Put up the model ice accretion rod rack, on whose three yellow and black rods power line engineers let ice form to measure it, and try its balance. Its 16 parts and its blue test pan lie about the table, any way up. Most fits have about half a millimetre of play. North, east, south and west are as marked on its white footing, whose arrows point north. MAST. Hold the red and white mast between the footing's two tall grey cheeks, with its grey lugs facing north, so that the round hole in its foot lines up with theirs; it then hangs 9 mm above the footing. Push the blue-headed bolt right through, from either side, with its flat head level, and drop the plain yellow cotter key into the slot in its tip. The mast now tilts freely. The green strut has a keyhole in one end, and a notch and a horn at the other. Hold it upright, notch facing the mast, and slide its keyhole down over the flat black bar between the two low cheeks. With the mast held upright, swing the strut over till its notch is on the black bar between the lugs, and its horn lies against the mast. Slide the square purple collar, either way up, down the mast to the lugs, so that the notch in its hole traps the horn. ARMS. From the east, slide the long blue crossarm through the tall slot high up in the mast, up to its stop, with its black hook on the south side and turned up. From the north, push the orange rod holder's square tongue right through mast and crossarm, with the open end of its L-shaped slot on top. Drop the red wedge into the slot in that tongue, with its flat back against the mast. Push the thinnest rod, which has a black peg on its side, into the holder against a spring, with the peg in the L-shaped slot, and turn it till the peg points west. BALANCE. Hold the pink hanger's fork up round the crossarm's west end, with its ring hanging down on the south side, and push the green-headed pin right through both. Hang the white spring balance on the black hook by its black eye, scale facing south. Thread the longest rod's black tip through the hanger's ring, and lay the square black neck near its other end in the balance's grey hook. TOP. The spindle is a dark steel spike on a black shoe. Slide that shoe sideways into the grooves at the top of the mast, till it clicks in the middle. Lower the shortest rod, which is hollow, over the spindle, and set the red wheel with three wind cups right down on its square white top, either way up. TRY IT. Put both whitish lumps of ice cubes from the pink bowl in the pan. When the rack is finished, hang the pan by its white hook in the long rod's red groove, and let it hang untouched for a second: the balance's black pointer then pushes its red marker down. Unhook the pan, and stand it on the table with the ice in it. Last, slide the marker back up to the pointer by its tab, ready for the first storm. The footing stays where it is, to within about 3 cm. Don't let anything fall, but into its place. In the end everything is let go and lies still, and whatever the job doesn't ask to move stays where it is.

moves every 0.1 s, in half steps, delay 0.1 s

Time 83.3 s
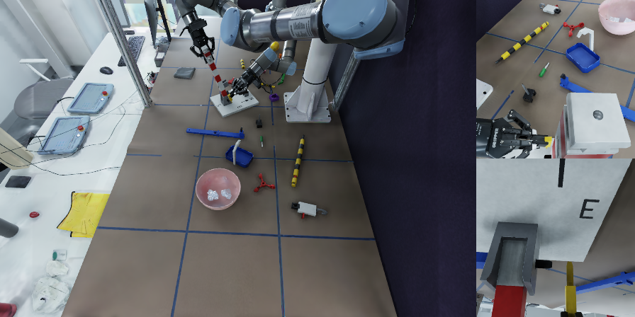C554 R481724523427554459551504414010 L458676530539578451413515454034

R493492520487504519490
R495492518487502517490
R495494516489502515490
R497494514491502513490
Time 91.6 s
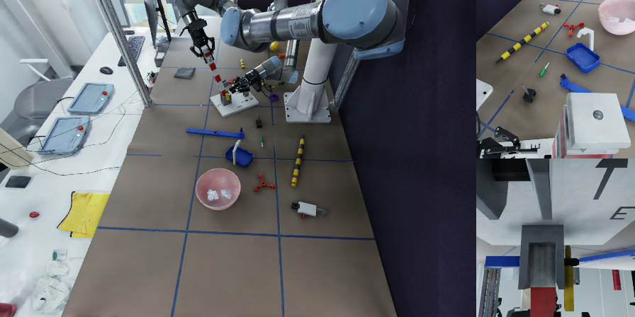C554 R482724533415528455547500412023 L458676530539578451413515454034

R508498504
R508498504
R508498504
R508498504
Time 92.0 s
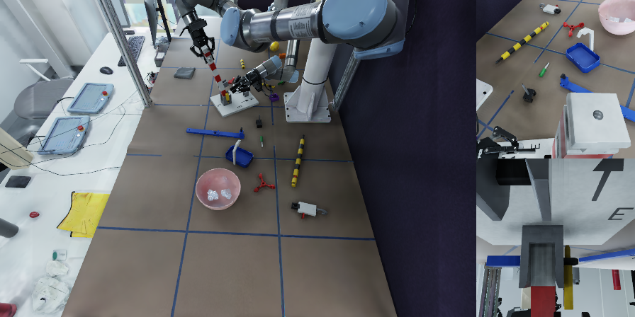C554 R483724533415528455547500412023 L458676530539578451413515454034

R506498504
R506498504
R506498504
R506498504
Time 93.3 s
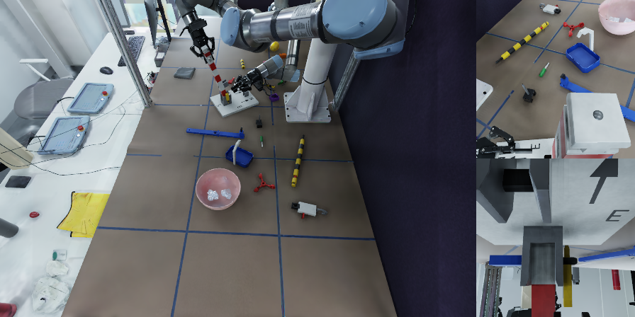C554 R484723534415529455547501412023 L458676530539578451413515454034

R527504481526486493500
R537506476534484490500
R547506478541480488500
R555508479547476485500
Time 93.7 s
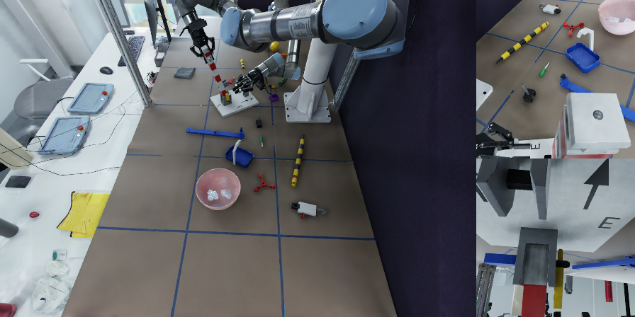C554 R487724532418535454551508415023 L458676530539578451413515454034

R565506487551474483500
R574506496555470481500
R585504508559468479500
R591502521561466475500
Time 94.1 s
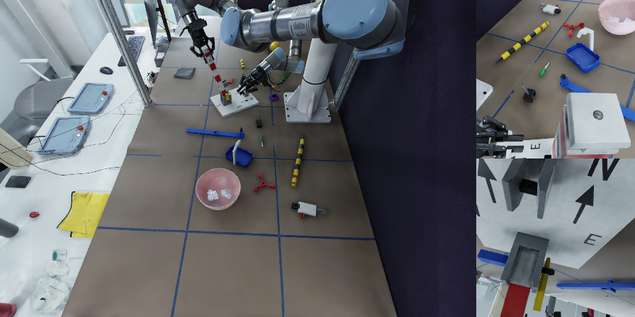C554 R495725530426550455561521424023 L458676530539578451413515454034

R600500537563466473500
R605496555563466471500
R612490570562466469500
R615484586560466469500
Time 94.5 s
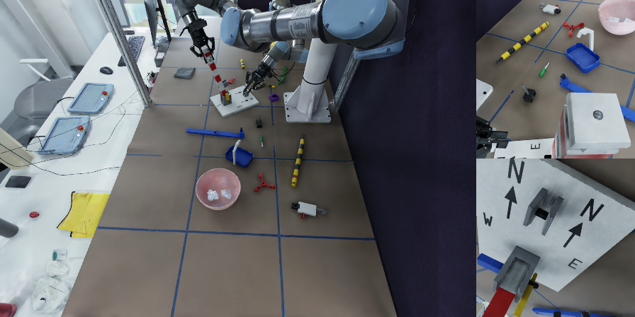C554 R506725533438568461573532440023 L458676530539578451413515454034

R617478600560466467500
R618472612558466467500
R617466622554468465500
R615462628552470465500
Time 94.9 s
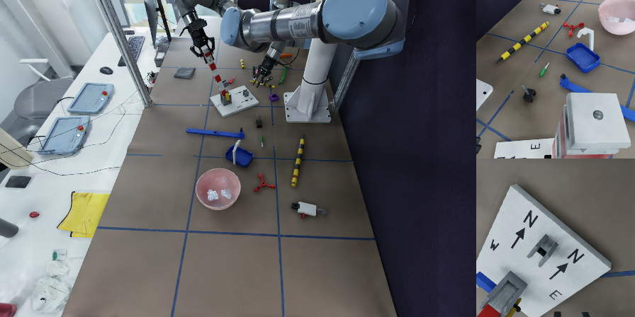C554 R520723544453584472585534460023 L458676530539578451413515454034

R609458630548474465500
R603456629544476468500
R593454623538480470500
R582456612533482474500
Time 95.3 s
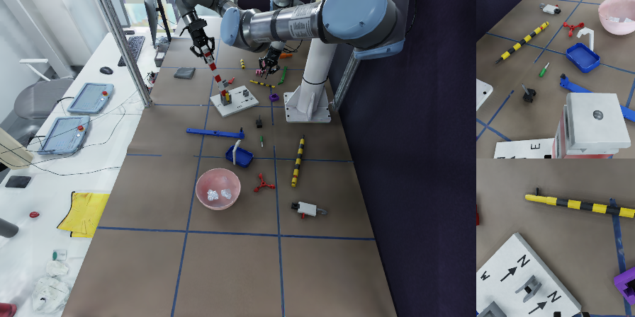C554 R533718559468594486593528477023 L458676530539578451413515454034

R569460598527486479500
R556466581523490483500
R541474560515492487500
R526484539512496491500
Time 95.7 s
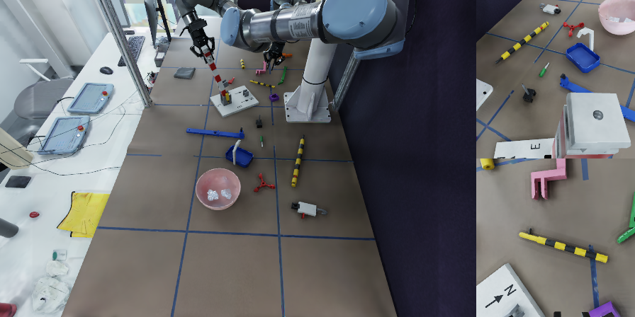C554 R542713571478597496597521486023 L458676530539578451413515454034

R515490521506498494500
R509496512
R504498506
hold
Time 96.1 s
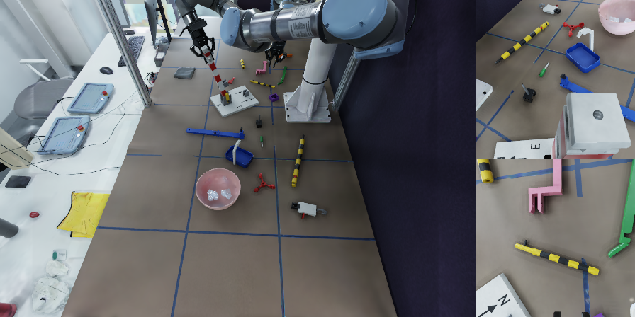C554 R544712575481598499597519488023 L458676530539578451413515454034

hold
hold
hold
hold
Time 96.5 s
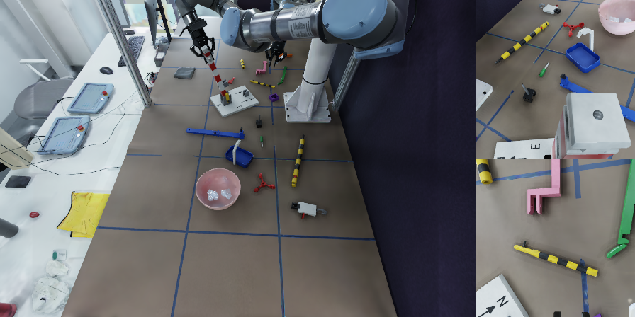C554 R544712575481598500598518488023 L458676530539578451413515454034

hold
R504510504504500500500
R515540517516502493500
R532582538533504486500
R556622565555508477500
R577648592574512468500
R594654615590516461500
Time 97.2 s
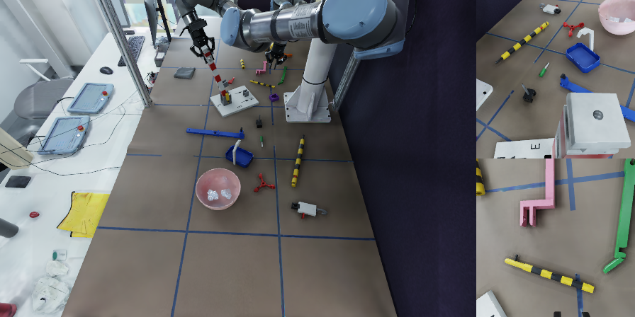C554 R547720579486598512598515488023 L458676530539578451413515454034

R607640631602520459500
R613612634608524460500
R613576628606526464500
R606540611600526469500
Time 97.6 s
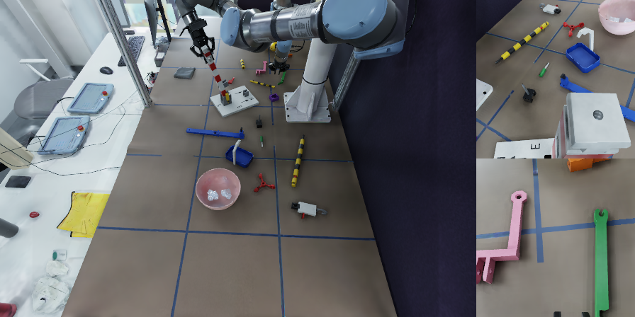C554 R559737594504587550599504485023 L458676530539578451413515454034

R591514587585524476500
R569498562565520483500
R546494538544514490500
R529494520526508495500
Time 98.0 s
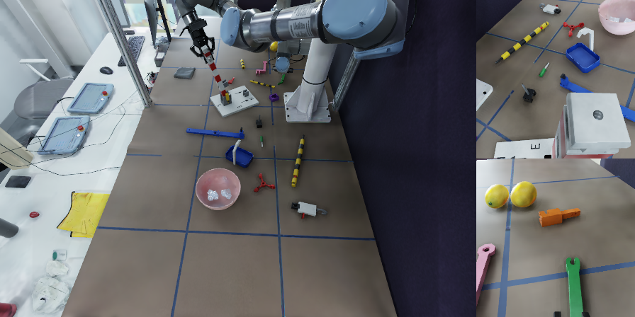C554 R570741606519562576597501476023 L458676530539578451413515454034

R517496509514504497500
R510498503506502498500
R506500502
R504500500
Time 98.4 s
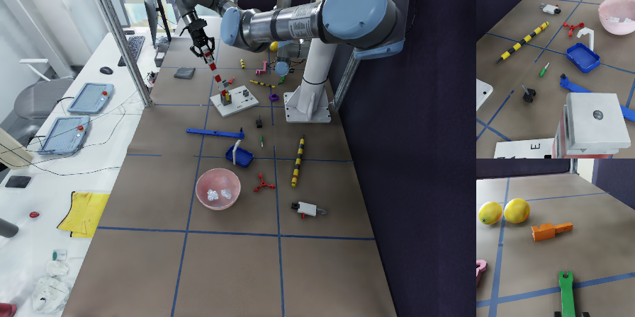C554 R572740608522556580596501473023 L458676530539578451413515454034

hold
hold
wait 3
R503506510500498500522
R503514518500498500522
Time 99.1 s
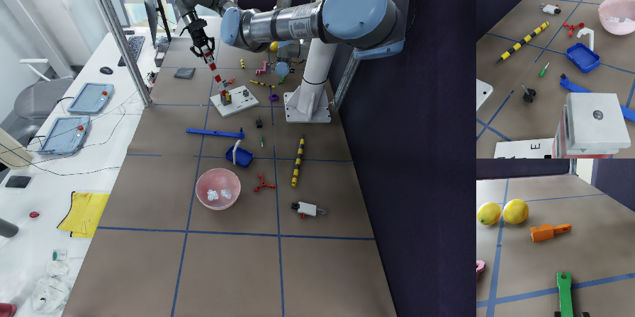C554 R572740608522555580596501473023 L458676530539578451413515454034

R505520528500498500522
R508524534500500500521
R508524536500500500507
R508522534
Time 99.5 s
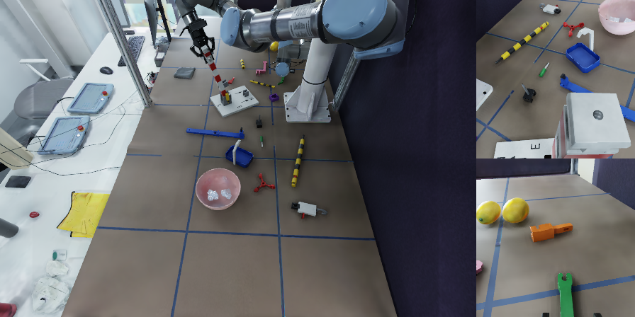C554 R573742610522555581596500474045 L458676530539578451413515454034

R508520532
R507518528
R507516526
R505516524
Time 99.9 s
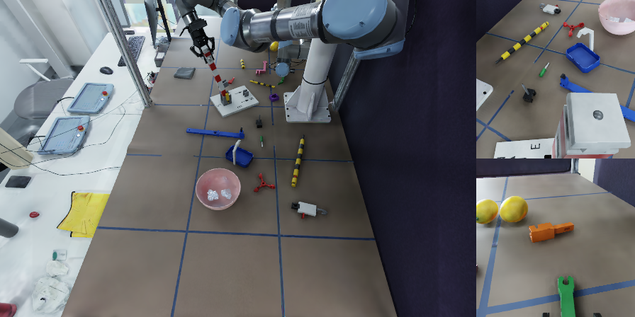C554 R574745614522555581596500474044 L458676530539578451413515454034

R505514522
R505512520
R505512518
R505510516
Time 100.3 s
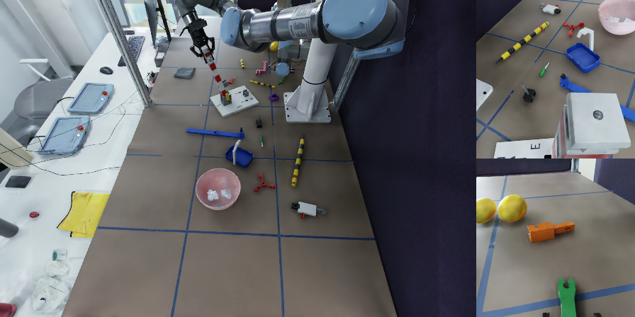C554 R575747617522555581596500474044 L458676530539578451413515454034

R503510514
R503508514
R503508512
R503506510
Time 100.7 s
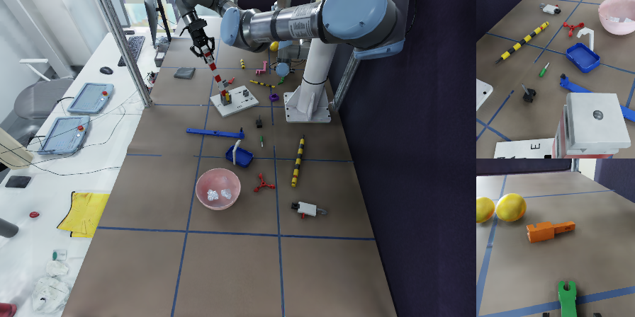C554 R575748618522555581596500474044 L458676530539578451413515454034

R502506508
R502504508
R502504508
R500504508
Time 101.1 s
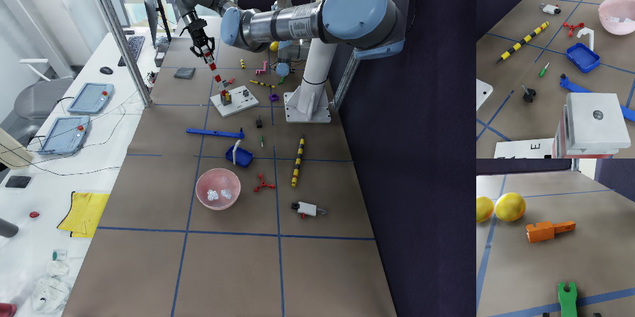C554 R576749620522555581596500474044 L458676530539578451413515454034

R500504508
R500504508
R500504508
R502504506
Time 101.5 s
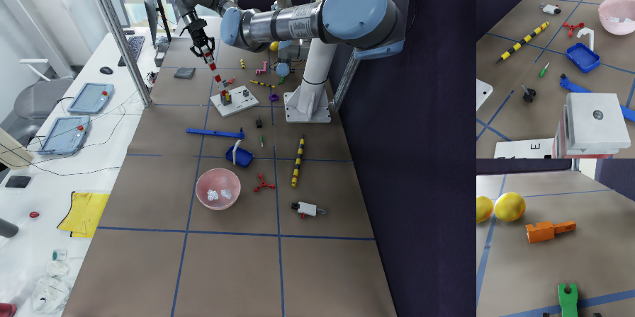C554 R576749620522555581596500474044 L458676530539578451413515454034

R502504506
R502504506
R502504508
R500504506
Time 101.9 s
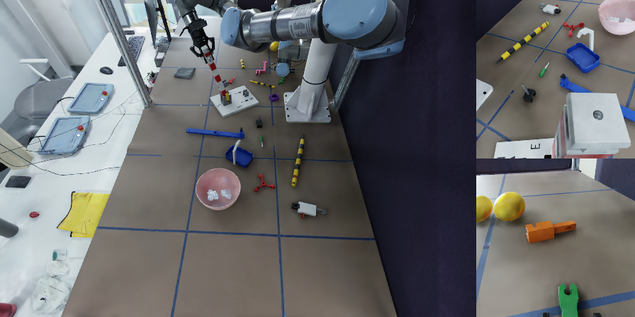C554 R576750621522555581596500474044 L458676530539578451413515454034

R500502506
hold
hold
hold
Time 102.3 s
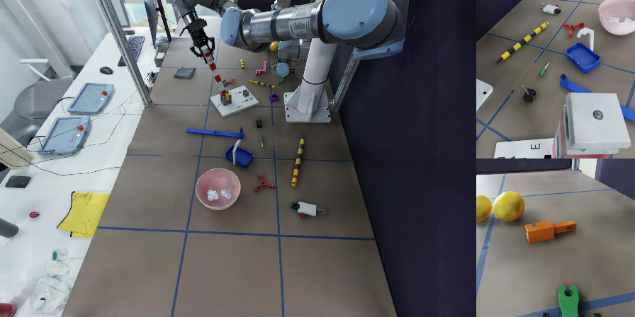C554 R576750622522555581596500474044 L458676530539578451413515454034

hold
hold
R500500500500500502460
R500500500500500502460
R500500500500500500460
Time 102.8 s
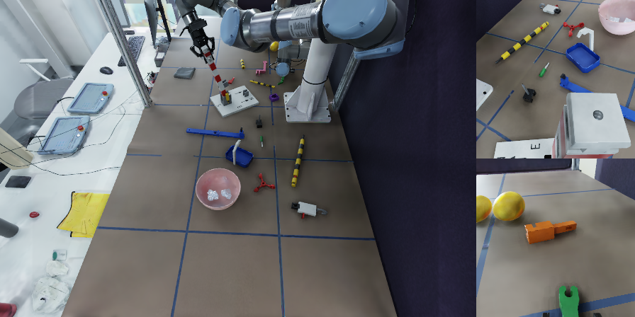C554 R576750622522555581596501473044 L458676530539578451413515454034

hold
R500500500500500500470
R500500500500500500484
R500500500500500500484
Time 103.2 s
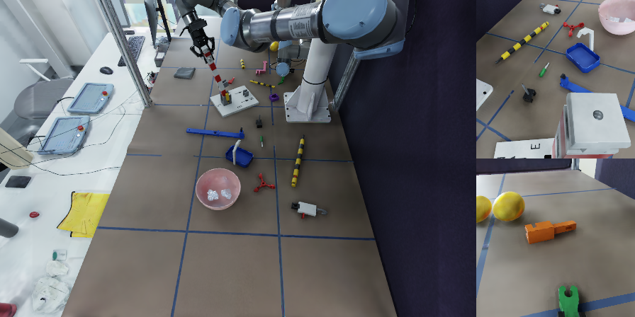C554 R576750622522555581596501473016 L458676530539578451413515454034

R500500500500500500484
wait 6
R500494500
R500488498
R500472500
R500458500
R500446500
R500438500
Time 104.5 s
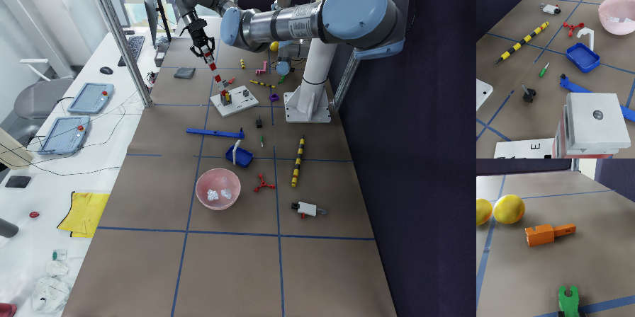C554 R576747622522555580596501473016 L458676530539578451413515454034

R500444500
R500452502
R498468502
R498480502
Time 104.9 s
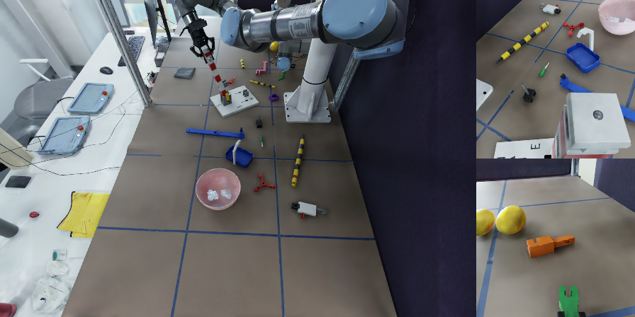C554 R576741622522555580596501473016 L458676530539578451413515454034

R498488502
R498494502
hold
hold
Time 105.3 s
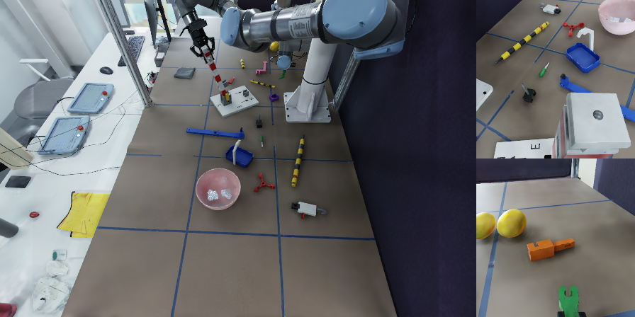C554 R576739622522555580596501473016 L458676530539578451413515454034

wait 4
R500500498
R496500492498496496490
R489496487495494490490
R481492477493490484490
R472488467489486477490
R462484460486484471490
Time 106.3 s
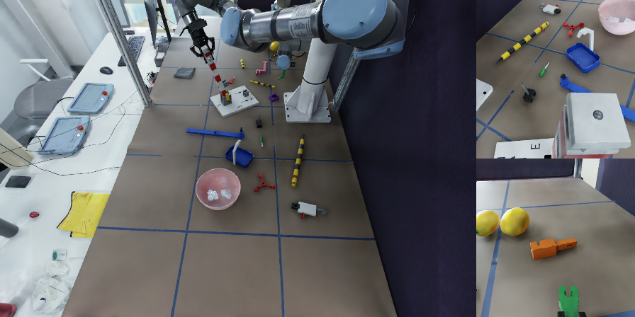C554 R575738621522556580597497476016 L458676530539578451413515454034

R453480450484480465490
R447476445480476461490
R439470439478472457490
R432466433476468453490
